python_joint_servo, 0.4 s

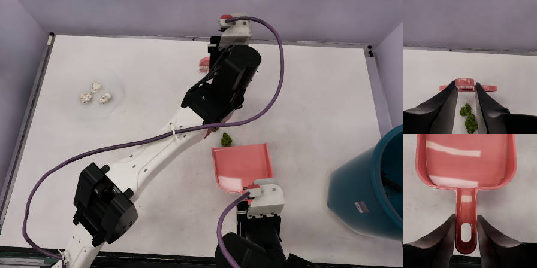R joints 67 67 51 -46 42 47, 187 -109 159, 77 6 -64, 12 -99 5, 25. L joints -42 138 127 -7 -42 -12, 568 -38 217, 97 5 -22, 6 -100 0, 21. Camera 147 2 763, 34 1 -94, 4 -100 1
right.servo_j([1.168, 1.163, 0.895, -0.794, 0.737, 0.817])
right.gripper.move(0.025)
left.servo_j([-0.728, 2.410, 2.221, -0.117, -0.738, -0.217])
left.gripper.move(0.021)

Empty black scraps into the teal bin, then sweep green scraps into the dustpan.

right.servo_j([1.195, 1.353, 0.843, -0.580, 0.785, 0.919])
right.gripper.move(0.000)
left.gripper.move(0.000)
